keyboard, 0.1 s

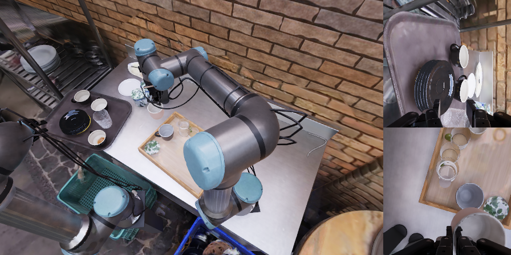R -176 771 606, 0 100 -1, -37 -1 -93, 6. L -753 845 526, 45 53 72, 29 -85 45, 42. Camera 1000, -2 86 52, 100 2 0

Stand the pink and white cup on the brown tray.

R> a25 w14 q1 x6 L> x1
